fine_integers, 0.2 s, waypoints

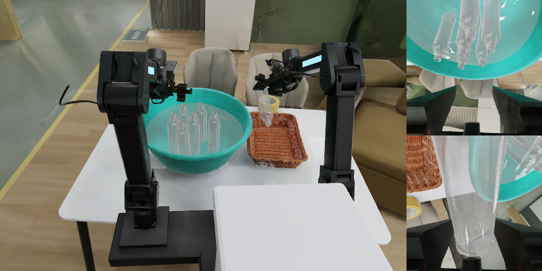R 536 -159 281, 60 45 -66, -18 88 44, 49. L 414 182 328, 66 -28 -70, 32 94 -7, 55. Camera -466 128 847, 78 -5 -62, -5 -100 1
53642,-15871,28119,-292,23855,6377,4911,41416,18164,32829,3545,23357,-2458,5522

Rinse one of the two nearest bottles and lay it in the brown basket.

54724,-19674,23069,1376,25869,5965,785,42108,17163,30227,3640,23415,-2089,5638
